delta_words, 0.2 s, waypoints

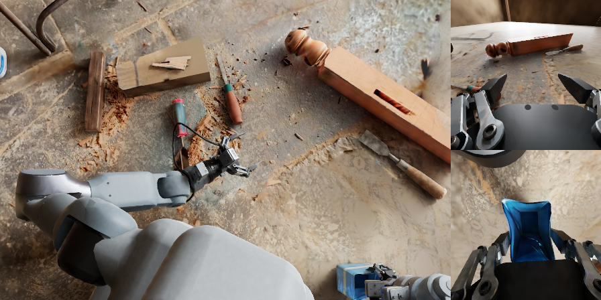R 415 1257 -151, -20 98 -2, -5 1 100, 74. L 88 1281 257, 80 34 49, 52 0 -85, 101. Camera 1431, 0 98 19, 100 0 0

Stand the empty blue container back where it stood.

R right 2 down 5 away 1 tipaway 0 close 26 L right 0 tipaway 0 open 1
